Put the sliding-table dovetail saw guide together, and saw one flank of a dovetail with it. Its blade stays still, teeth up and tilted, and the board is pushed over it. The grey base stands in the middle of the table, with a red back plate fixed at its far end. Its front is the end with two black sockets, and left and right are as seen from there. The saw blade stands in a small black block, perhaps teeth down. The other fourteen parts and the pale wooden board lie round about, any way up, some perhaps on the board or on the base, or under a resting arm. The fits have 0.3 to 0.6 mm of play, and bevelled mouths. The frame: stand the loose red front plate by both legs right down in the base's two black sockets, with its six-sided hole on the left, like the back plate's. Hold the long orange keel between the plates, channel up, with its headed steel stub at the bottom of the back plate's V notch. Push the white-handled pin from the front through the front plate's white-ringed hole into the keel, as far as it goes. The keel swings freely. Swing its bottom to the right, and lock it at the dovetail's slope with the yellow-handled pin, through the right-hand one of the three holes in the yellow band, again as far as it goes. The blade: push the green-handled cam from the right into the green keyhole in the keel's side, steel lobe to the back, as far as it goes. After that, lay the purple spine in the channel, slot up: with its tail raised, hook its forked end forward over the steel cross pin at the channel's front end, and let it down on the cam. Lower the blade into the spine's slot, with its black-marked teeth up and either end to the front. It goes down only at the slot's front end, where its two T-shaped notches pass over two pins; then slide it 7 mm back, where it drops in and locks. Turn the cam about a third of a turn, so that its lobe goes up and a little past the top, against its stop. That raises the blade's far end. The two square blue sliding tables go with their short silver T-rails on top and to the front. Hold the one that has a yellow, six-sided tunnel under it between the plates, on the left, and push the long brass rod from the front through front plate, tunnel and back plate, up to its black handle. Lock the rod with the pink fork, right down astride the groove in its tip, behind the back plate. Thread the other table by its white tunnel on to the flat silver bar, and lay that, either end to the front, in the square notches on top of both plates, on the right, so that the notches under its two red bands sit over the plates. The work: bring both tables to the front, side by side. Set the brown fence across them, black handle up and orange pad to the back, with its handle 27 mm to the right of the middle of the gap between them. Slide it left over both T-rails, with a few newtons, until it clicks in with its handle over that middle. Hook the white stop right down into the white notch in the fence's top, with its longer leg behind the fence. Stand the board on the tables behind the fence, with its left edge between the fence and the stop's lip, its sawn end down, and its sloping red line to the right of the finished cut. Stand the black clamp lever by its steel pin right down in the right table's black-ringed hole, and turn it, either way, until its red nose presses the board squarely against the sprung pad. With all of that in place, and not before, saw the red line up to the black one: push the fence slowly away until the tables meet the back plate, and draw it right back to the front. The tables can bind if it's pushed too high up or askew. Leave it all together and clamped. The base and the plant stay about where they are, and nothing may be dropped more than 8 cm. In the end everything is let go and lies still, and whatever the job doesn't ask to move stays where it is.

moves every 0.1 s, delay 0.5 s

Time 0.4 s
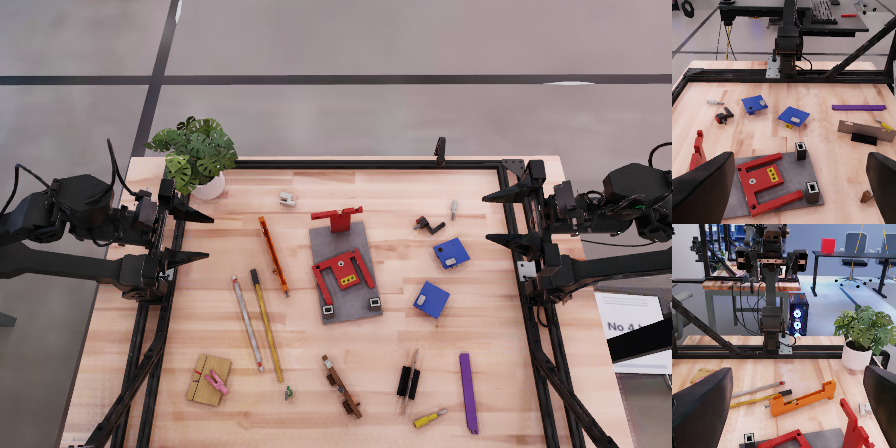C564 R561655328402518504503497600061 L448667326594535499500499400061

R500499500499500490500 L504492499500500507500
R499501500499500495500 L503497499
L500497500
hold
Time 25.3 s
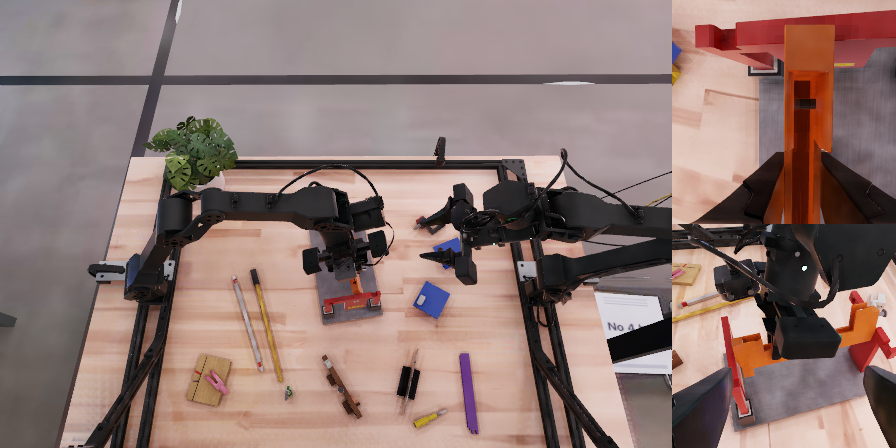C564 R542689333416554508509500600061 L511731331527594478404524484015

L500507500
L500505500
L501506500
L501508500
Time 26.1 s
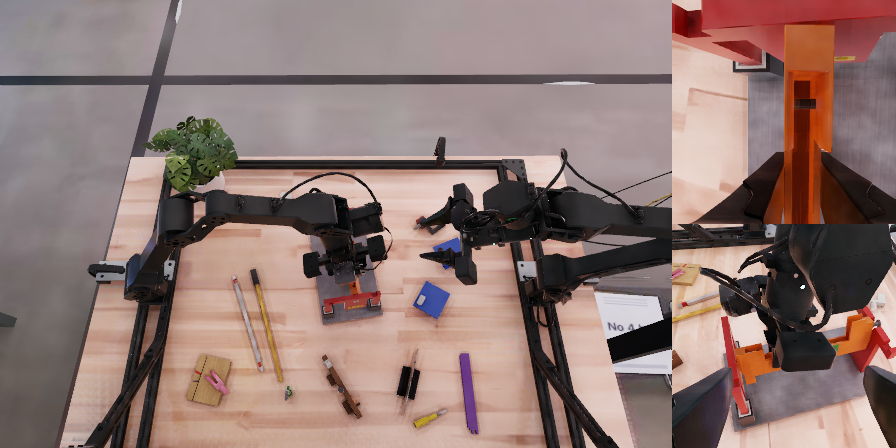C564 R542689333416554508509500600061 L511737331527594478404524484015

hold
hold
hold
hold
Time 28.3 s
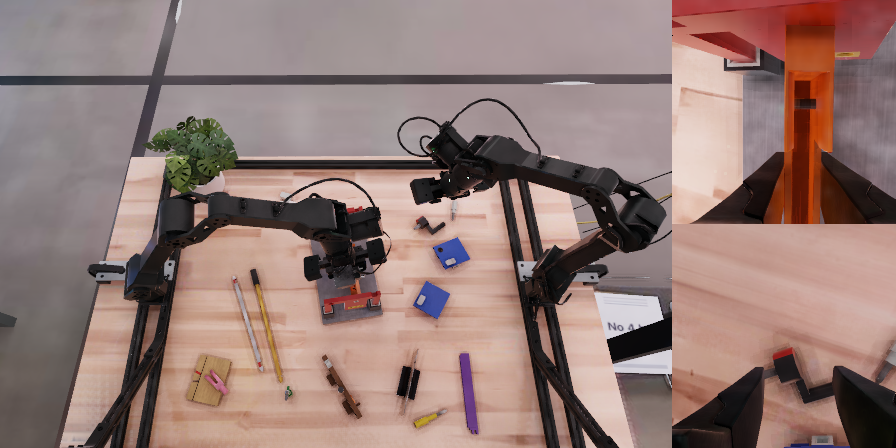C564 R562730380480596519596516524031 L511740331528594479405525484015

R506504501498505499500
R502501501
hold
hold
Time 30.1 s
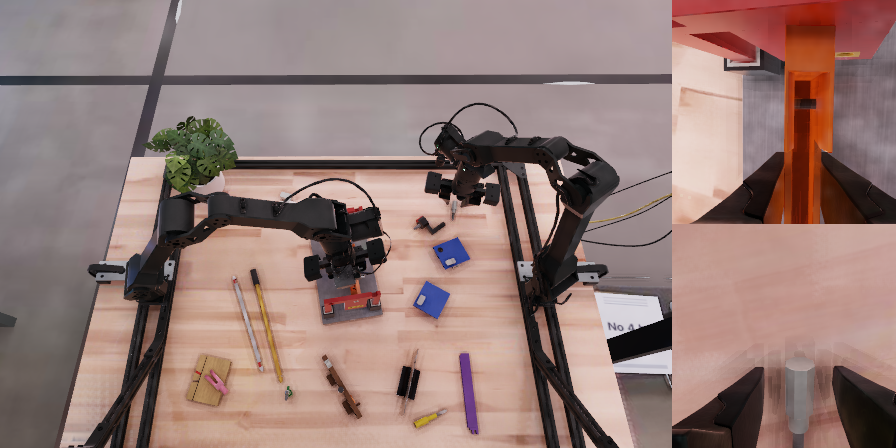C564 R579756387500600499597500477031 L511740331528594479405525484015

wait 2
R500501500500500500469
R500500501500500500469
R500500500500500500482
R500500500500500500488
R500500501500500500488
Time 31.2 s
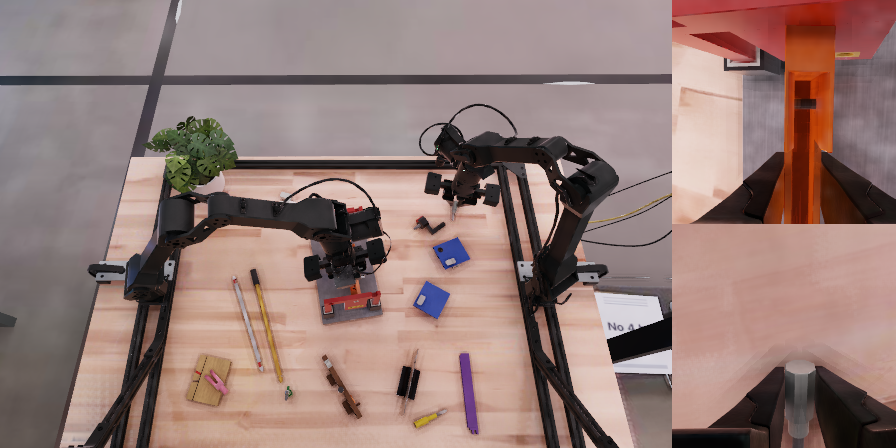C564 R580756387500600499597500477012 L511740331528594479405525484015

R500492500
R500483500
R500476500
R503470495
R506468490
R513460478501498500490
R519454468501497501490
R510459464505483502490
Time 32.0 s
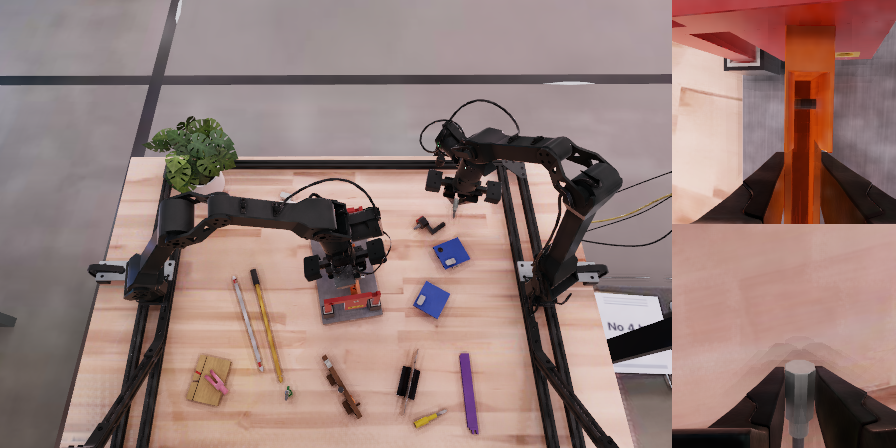C564 R579752387500600499597500477013 L511740331528594479405525484015

R499467464508469503490
R484480473511460504490
R478490480513458504490
R472495485514457504490
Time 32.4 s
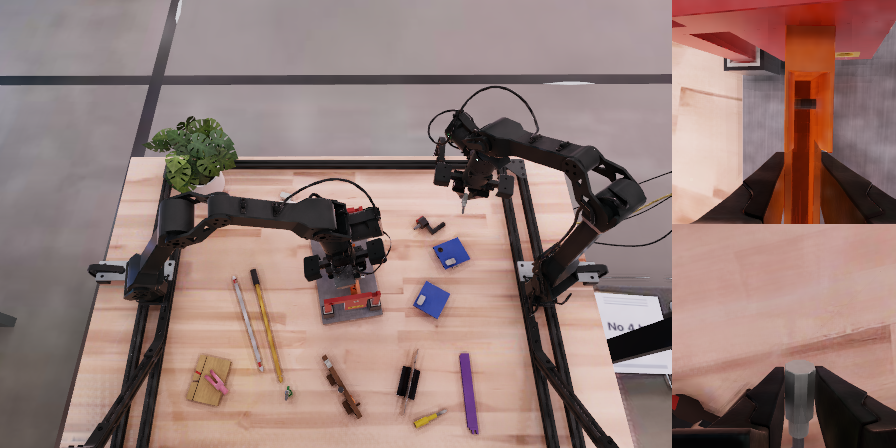C564 R583737382499600500598501478013 L511740331528594479405525483015

R470496485514457504490
R469496484515457504490
R468497482516457504490
R467496480518457504490
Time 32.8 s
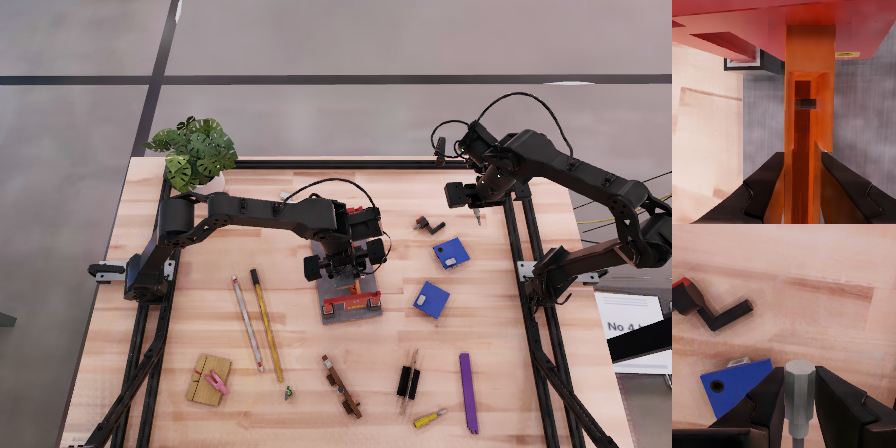C564 R581726369493599509598505522013 L511740331528594479405525483015

R468496478518458504490
R468494475519459504490
R469493473519460505490
R470493468520460506490
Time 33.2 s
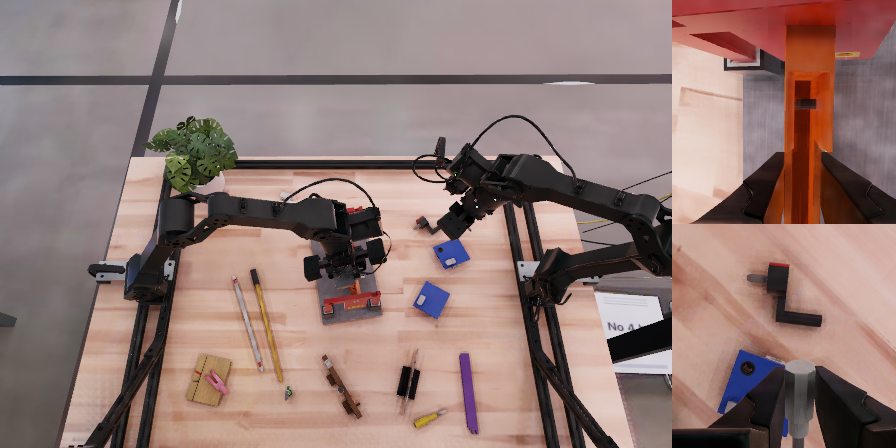C564 R569724363477595519567501574013 L511740331528594479405525483015

R472492466521460506490
R473491463522460507490
R474491461523461508490
R476491457524462510490
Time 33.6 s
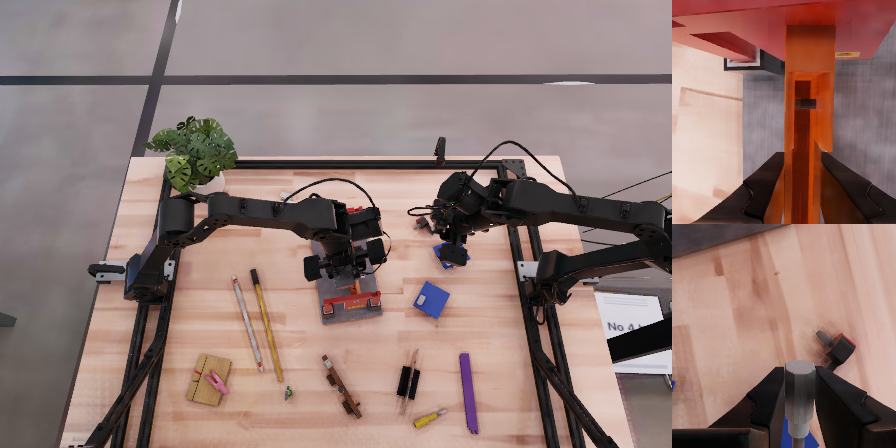C564 R556723353458588523514482597013 L511740331528594479405525483015

R477490454524463511490
R479491451524464512490
R480491449525464513490
R476499446525467514490
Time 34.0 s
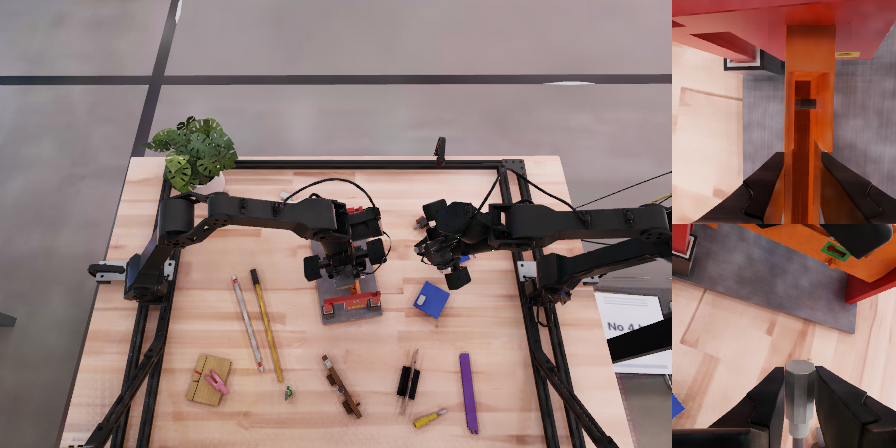C564 R544720339438577517464454581013 L511740331528594479405525483015

R470506444523470515490
R464524458514481511490
R460538474507491505490
R467541487502497502490
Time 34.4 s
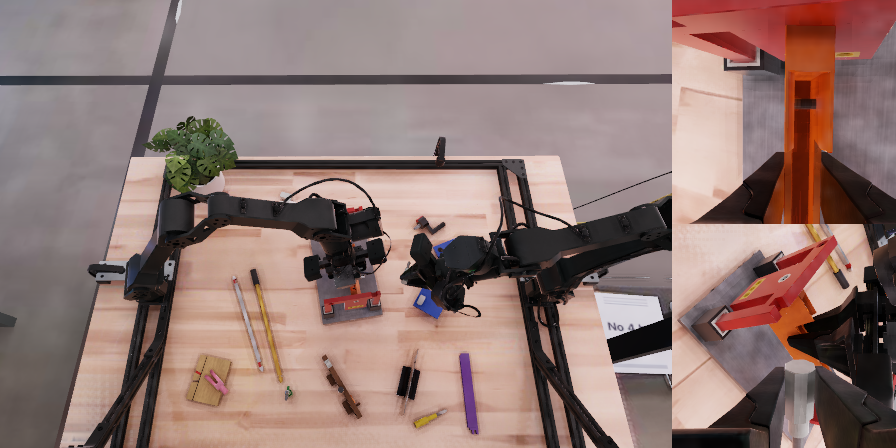C564 R535716320422562502442426535013 L511740331528594479405525483015

R475537493
R487523502
R493510509
R497502509
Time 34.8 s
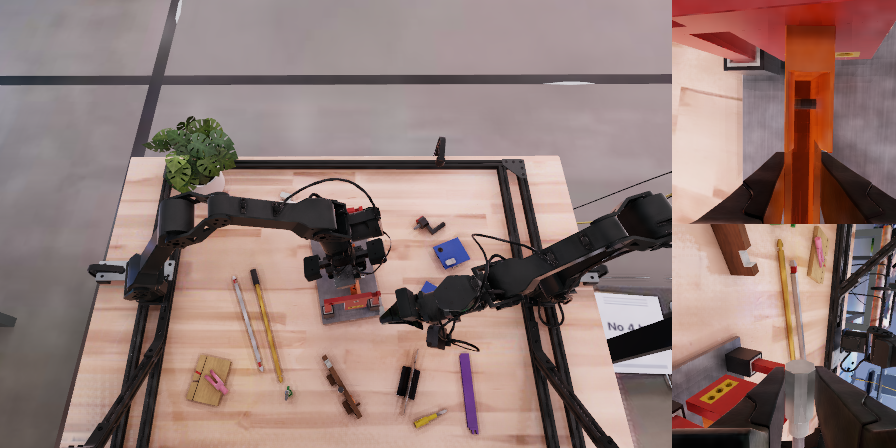C564 R522722301414550487450413494013 L511740331528594479405525483015

R499502506
R500501503
hold
hold
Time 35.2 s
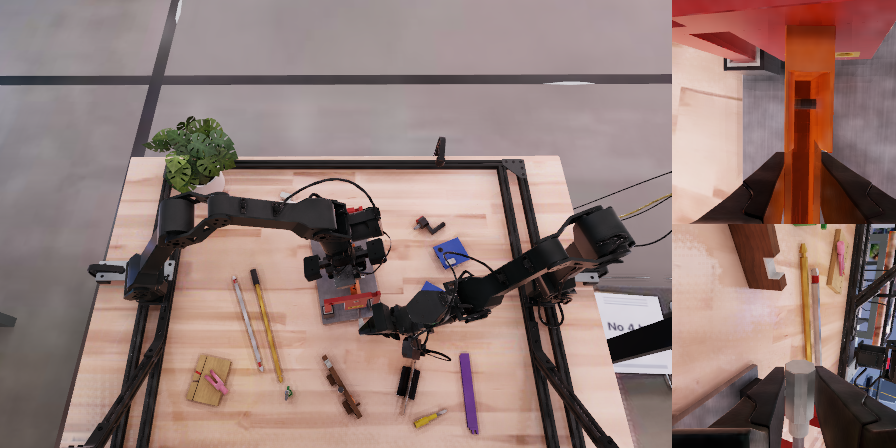C564 R514734300414549486452413493013 L511740331528594479405525483015

hold
R500499501500501499490
R500498502
R499496503501501499490 L500501499499500501490
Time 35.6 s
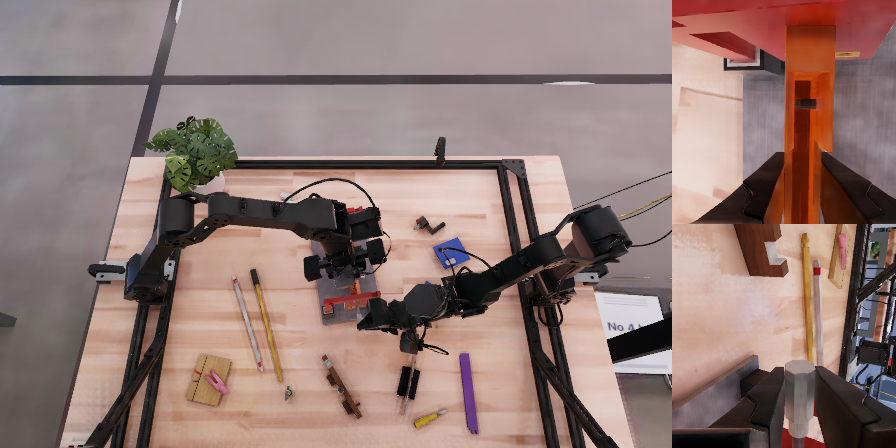C564 R514735302414549486451413492013 L511740331528594479405525483015

R499497503
R498498504
R498498504
R499499504
R500499504
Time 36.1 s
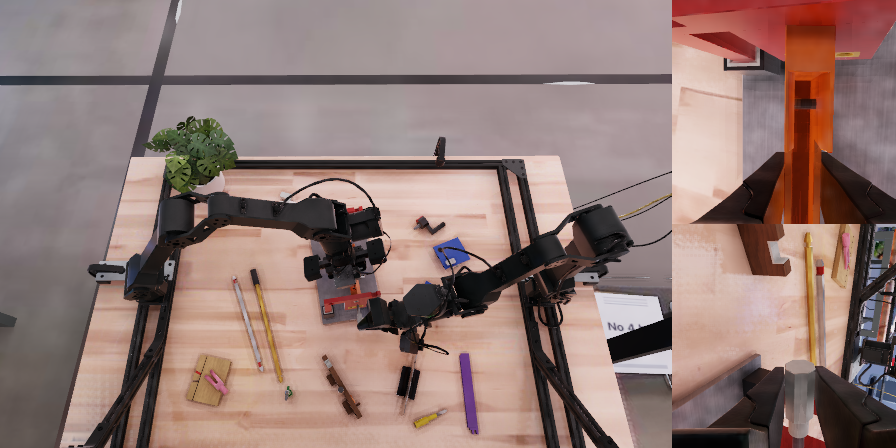C564 R514735302415550486450414492013 L511740331528594479405525483015

R500500505
R499500504
R499500505
R499500505
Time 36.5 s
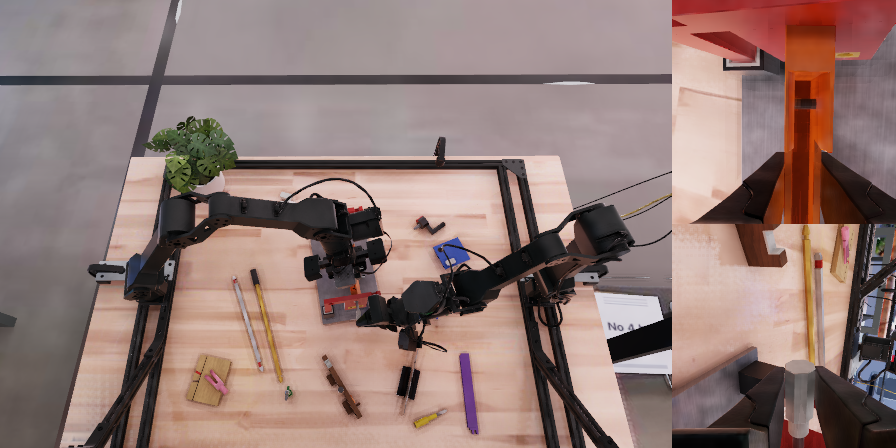C564 R513734304415551487450414492013 L511740331528594479405525483015

R500500505
R499500504
R500500504
R500500504
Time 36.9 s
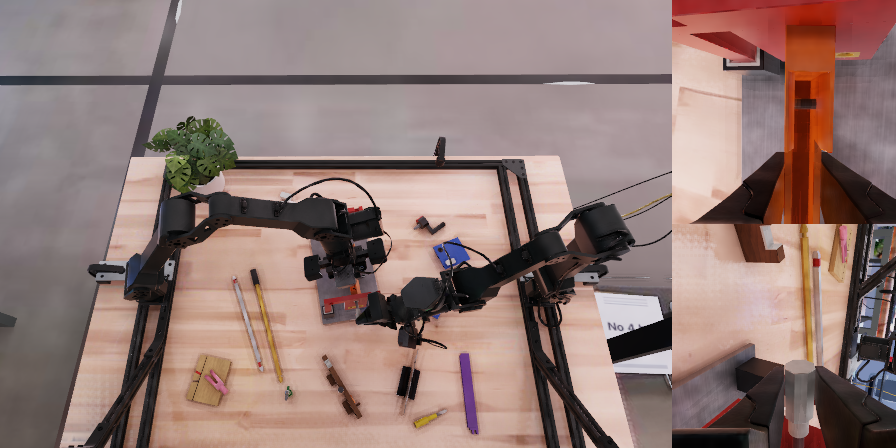C564 R513734305415550487450414492013 L511740331528594479405524483015

R500500504
R500501505
R499501505
R499500505
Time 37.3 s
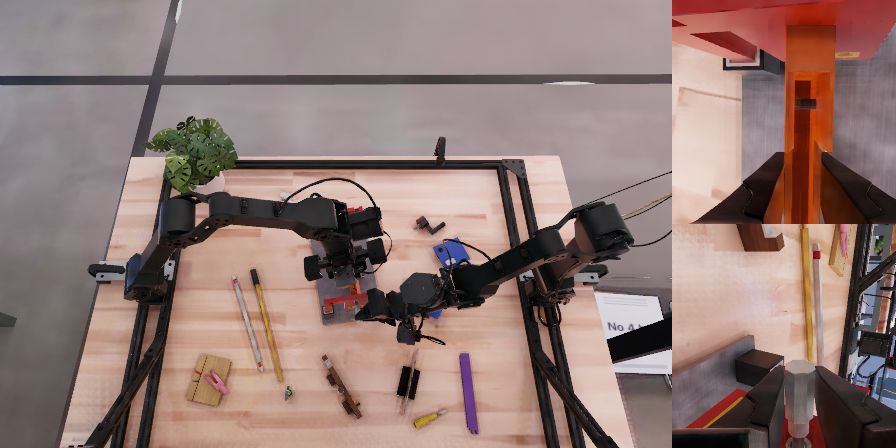C564 R513734307415550487450414492013 L511740331528594479405524483015

R500500504
R499500504
R499501505
R500500504
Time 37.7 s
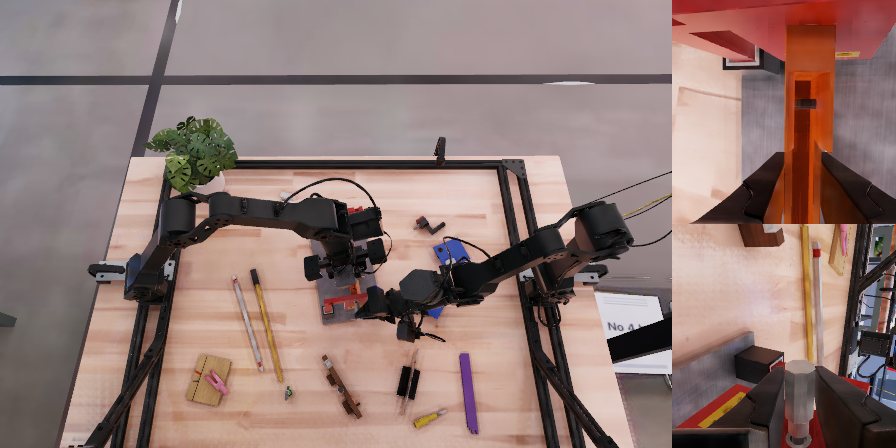C564 R512734308415550487450414492013 L511740331528594479404524483015

R500500503
R500501503
R500501503
R499500503
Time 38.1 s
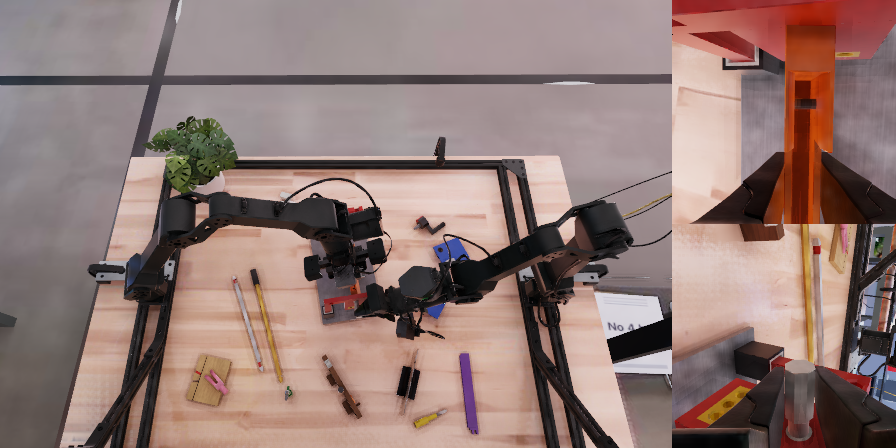C564 R512734309415550486450414492013 L511740331528594479404524483015

R500500503
R500500503
R500501503
R500501502
R500500503
R500500501500501499514
R500500499500500500512
R500500501500500500510
hold
R503498501
R505496501
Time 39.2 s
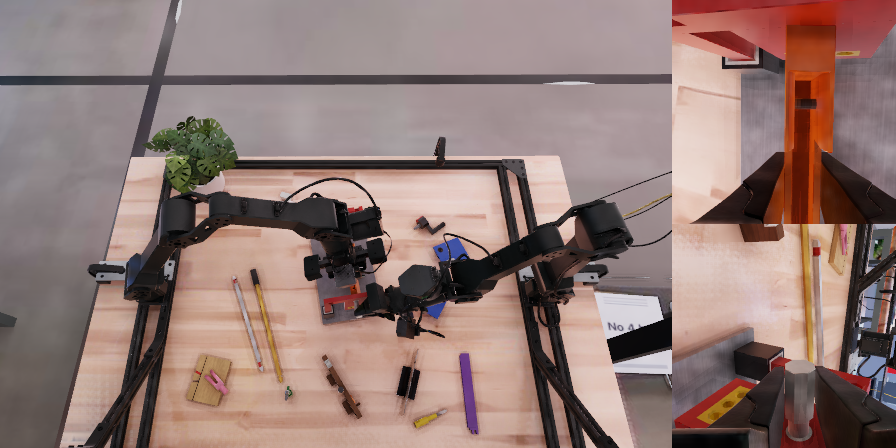C564 R512734309415550485450414492013 L511740331528594479404524483015

R511493501
R516491502
R513482501
R508475500
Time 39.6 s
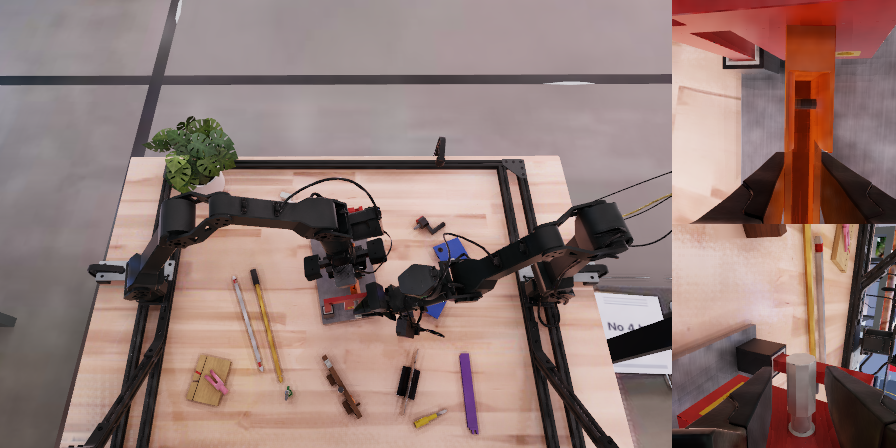C564 R512734310415551486450414492024 L511740331528594479404524483015

R497470485492502492500
R488468470484504484500
R487480454477509475500
R489496445475513469500
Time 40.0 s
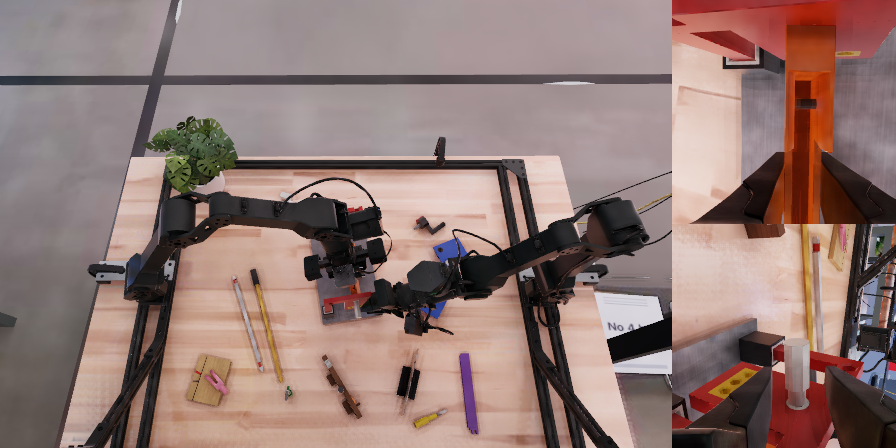C564 R517730310415551486450414493024 L511740331528594479404524483015

R495505439476517467500
R501508439480520465500
R511512441485523465500
R518514442489525465500
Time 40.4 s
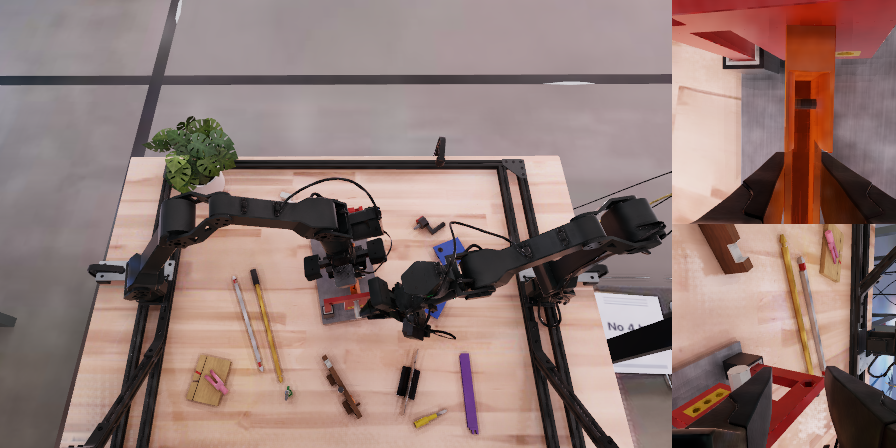C564 R515720303423561483437423507024 L511740331528594479405524483015

R529518446496527466500
R536517449500529467500
R544521458507530469500
R549524466512530472500
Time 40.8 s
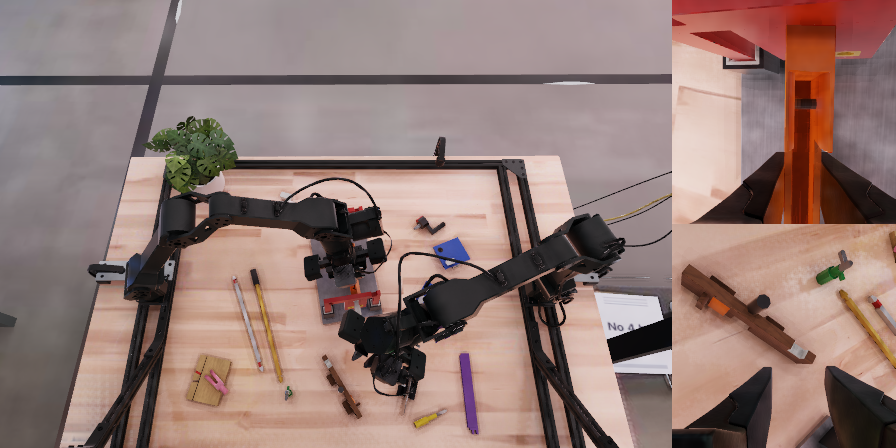C564 R513721282447582477418458540024 L511740331528594479405524483015

R543530484513522479500
R534534498512513484500
R520528507508505490500
R512518506504501495500
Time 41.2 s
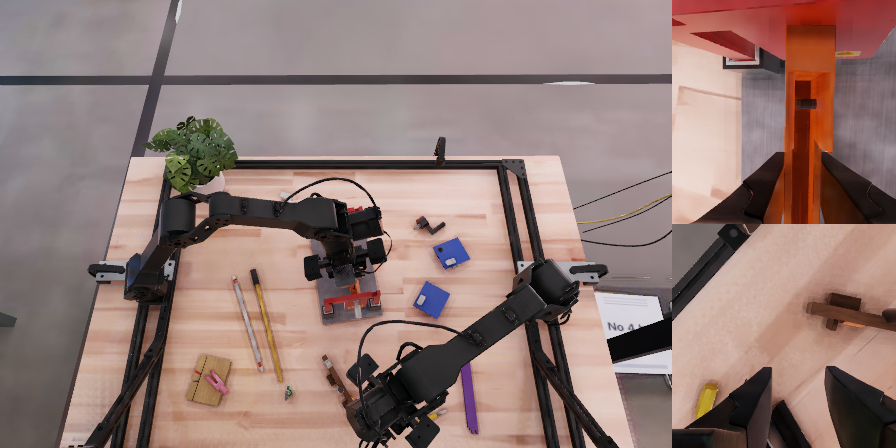C564 R525729259487598487434501575024 L511740331528594479405524483015

R505508502
R501502500
hold
hold
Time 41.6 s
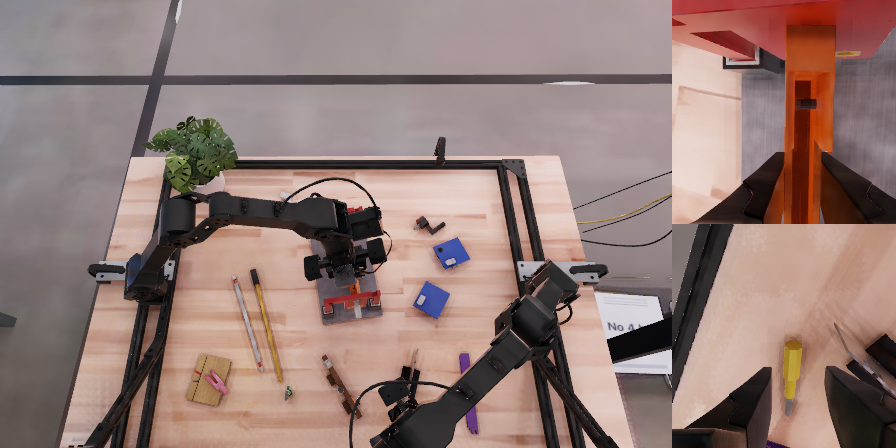C564 R541740253513599505457501590024 L511740331528594479405524483015

hold
hold
hold
hold
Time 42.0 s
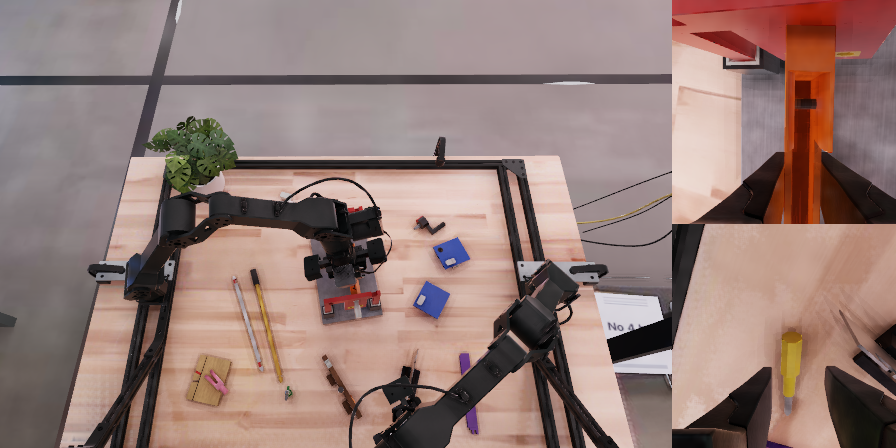C564 R542744255515599507458500591024 L511740331528594479405524483015

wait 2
R502507501
R505514502500502500500
R507521502
R508524502499503501500
R506521502
R504518501
R501511501
R501508501
R501504500
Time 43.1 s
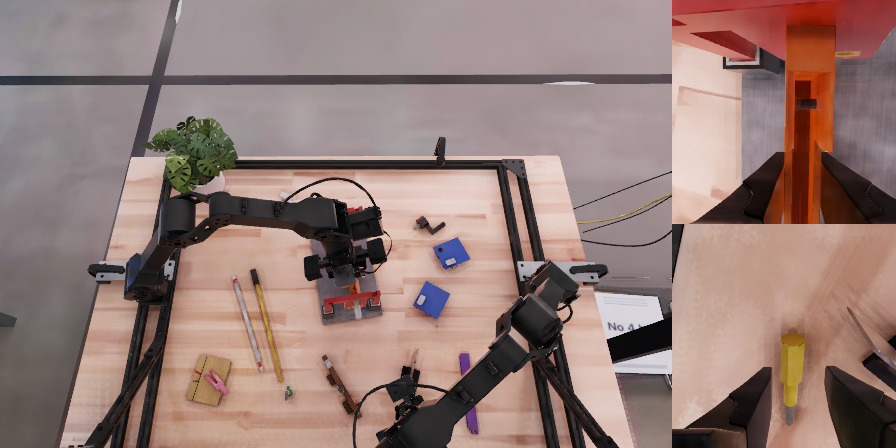C564 R545749256516599506460500592024 L511740331528594479405524483015

R500502500
hold
hold
hold
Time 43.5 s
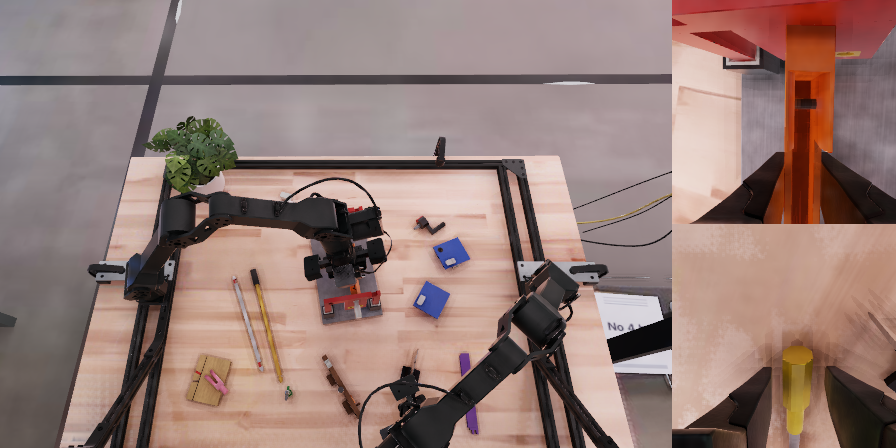C564 R547755256515599506461501592024 L511740331528594479405524483015

hold
R500500500500500500476
R501500500500500500476
R500500500501500499488
R500501500501500499488
R500499500500500500488
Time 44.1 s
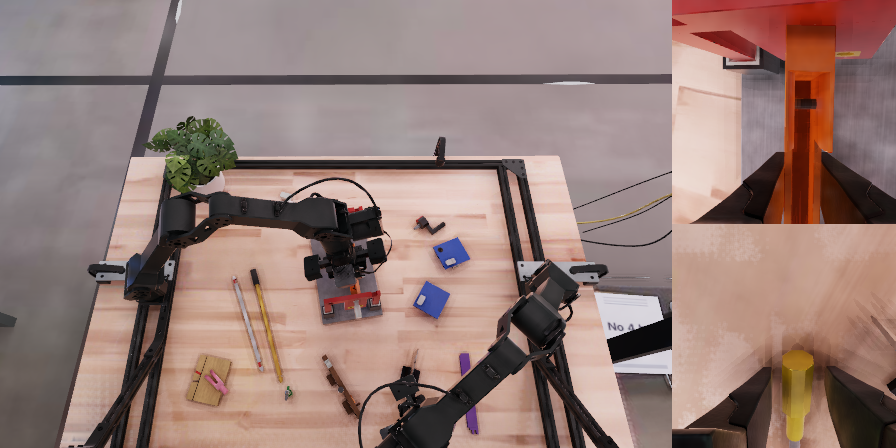C564 R547756256515599506461501592024 L511740331528594479405524483015

hold
hold
R500496500
R500492500
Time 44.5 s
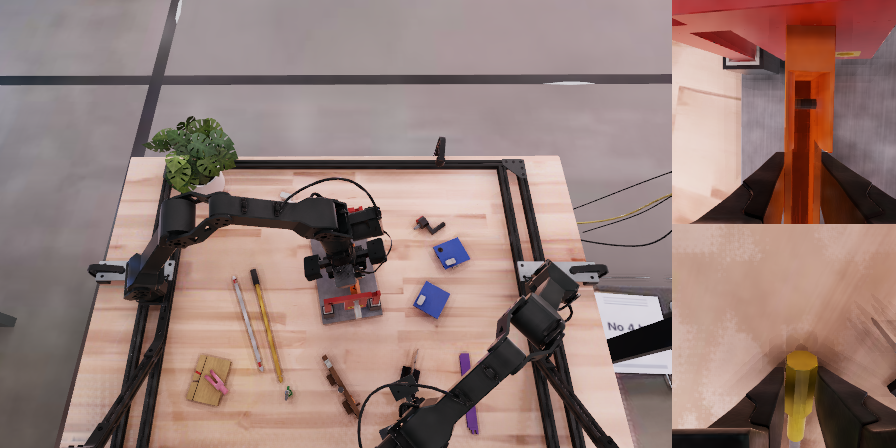C564 R546756256516599506461501592013 L511740331528594479405524483015

R500483500
R500476500
R495469502498496503490
R490466505497492505490
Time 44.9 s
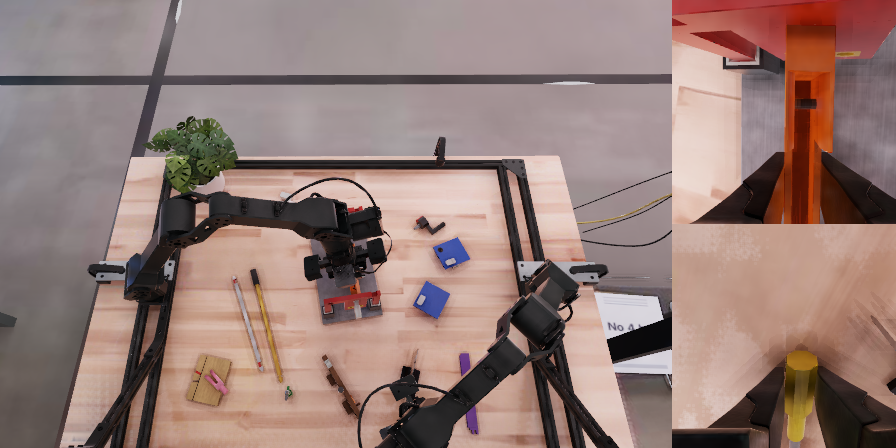C564 R546756256515599506461501592013 L511740331528594479405524483015

R477465517496479512490
R467465526495468517490
R461478535499462521490
R460489538502461524490
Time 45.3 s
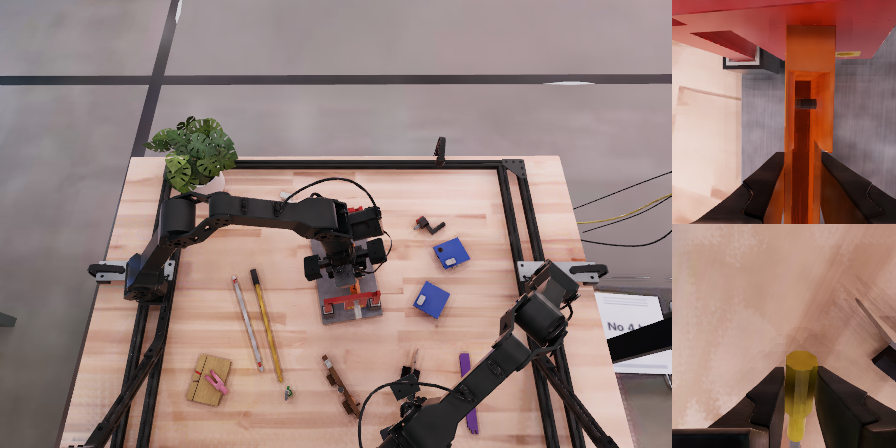C564 R546749256515599506460501592013 L511740331528594479405524483015

R463498544509461525490
R465498547513462525490
R471507550518465524490
R475515551522468523490
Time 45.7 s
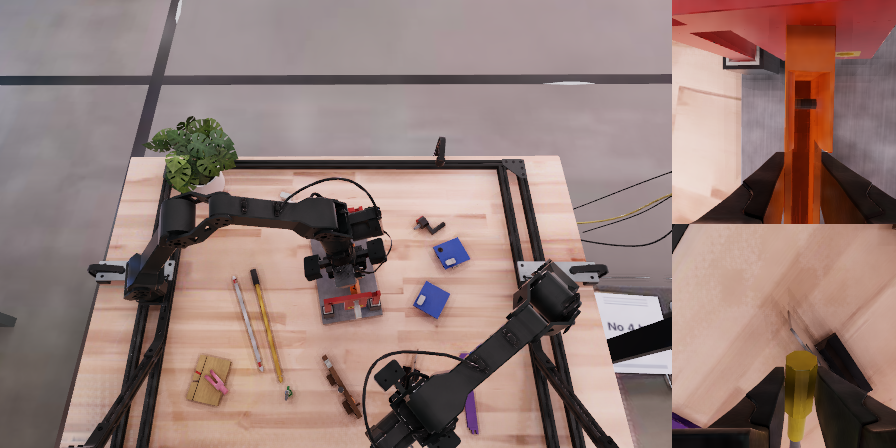C564 R537736263498600501433498574013 L511740331528594479405524483015

R485525540519477517490
R492530530515485512490
R497520520508493506490
R498508516503497502490
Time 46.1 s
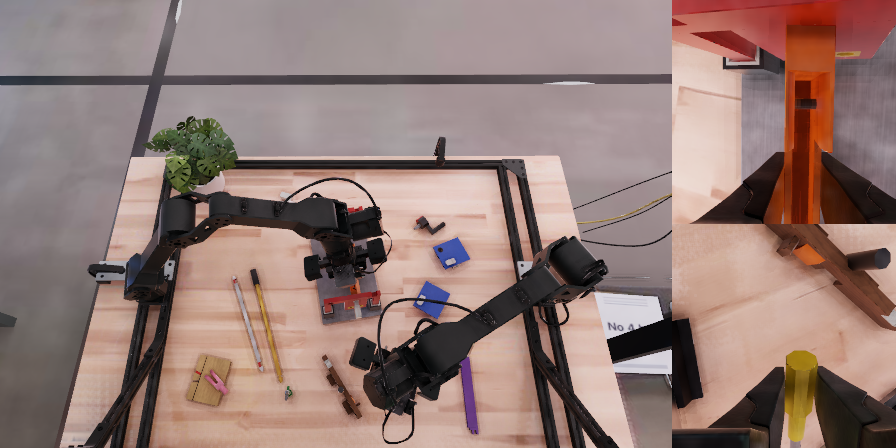C564 R522735281465594502410466527013 L511740331528594479405524483015

R498501511
R499501507
R499498502
hold
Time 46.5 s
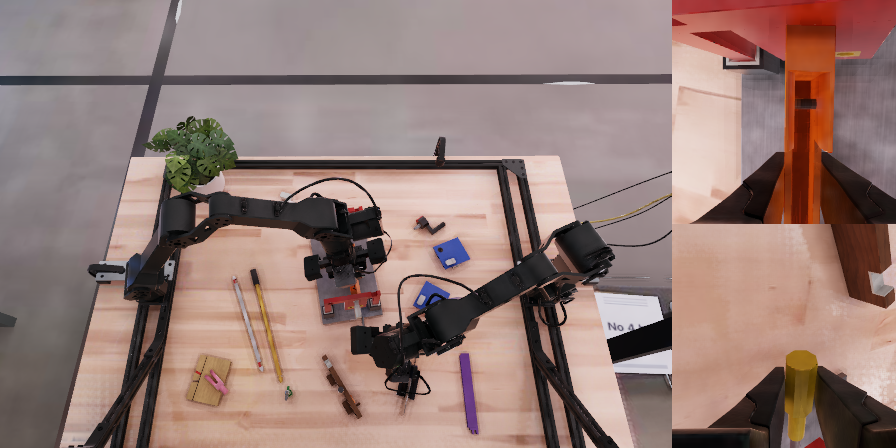C564 R517744295444583507417445490013 L511740331528594479405524483015

hold
hold
hold
hold
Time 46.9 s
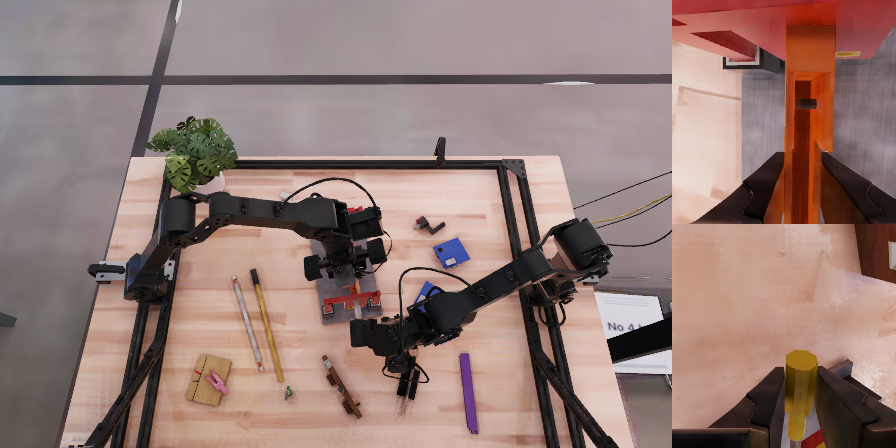C564 R516746300444582508418445488013 L511740331528594479405524483015

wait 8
R500500502504500501490
R500500504507501502490
R500500504507501502490
R499500504504501501490
R499499504
R499500504
R499500506
